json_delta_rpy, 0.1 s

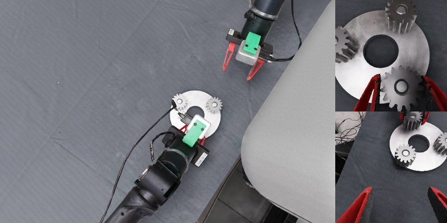R 209 -191 99, -12 68 -72, 98 17 -1, 57. L 216 -5 36, -4 -64 -77, -100 4 1, 42. Camera 221 111 784, 11 -17 -98, -84 -54 0

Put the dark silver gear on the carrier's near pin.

{"right": {"grip": 0.64}, "left": {"position": {"x": 0.0, "y": 0.1, "z": -1.5}, "grip": 0.34}}
